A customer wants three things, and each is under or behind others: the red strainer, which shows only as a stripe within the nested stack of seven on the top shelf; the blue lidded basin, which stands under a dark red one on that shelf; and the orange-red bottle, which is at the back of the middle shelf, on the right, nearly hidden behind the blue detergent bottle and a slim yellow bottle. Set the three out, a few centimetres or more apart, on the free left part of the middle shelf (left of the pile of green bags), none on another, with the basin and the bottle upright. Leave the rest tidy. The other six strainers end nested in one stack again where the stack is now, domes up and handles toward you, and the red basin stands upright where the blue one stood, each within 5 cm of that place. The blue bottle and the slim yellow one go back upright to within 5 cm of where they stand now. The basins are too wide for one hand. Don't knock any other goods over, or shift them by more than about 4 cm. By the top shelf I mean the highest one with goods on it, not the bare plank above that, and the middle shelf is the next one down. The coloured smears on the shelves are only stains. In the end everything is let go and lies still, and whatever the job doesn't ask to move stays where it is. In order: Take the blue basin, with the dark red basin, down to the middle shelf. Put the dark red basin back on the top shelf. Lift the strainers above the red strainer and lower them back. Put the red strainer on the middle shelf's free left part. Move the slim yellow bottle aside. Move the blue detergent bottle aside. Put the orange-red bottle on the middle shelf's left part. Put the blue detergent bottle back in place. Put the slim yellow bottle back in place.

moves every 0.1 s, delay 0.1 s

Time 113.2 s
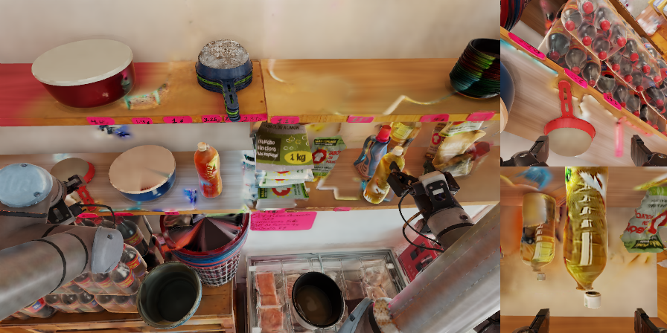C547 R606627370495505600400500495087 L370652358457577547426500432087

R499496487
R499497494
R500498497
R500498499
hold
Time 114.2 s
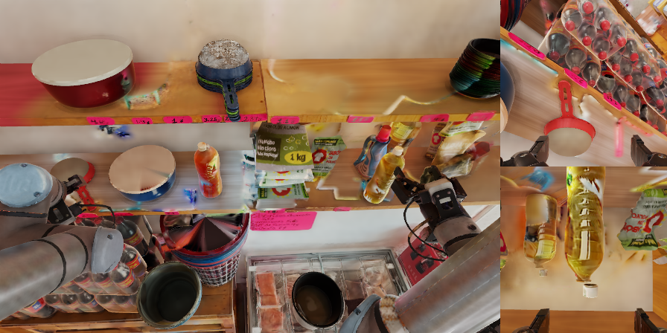C547 R606626367496505600400500495087 L370652358457577547426500432087

hold
hold
hold
hold
hold
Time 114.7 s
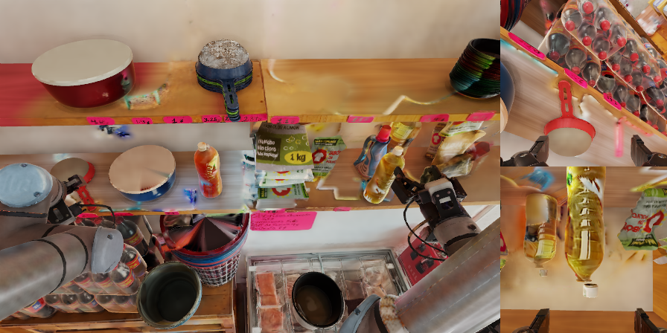C547 R606626367495505600400500495087 L370652358457577547426500432087

hold
hold
hold
hold
hold
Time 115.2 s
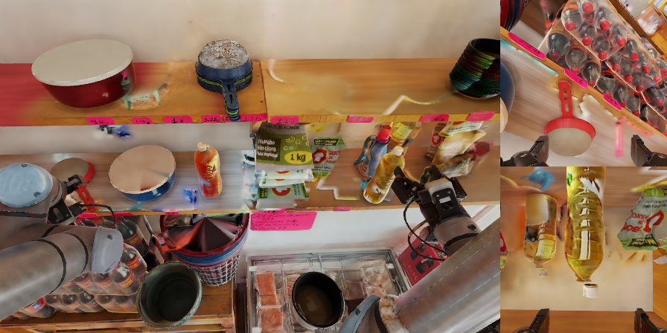C547 R606626367495505600400500495087 L370652358457577547426500432087

done
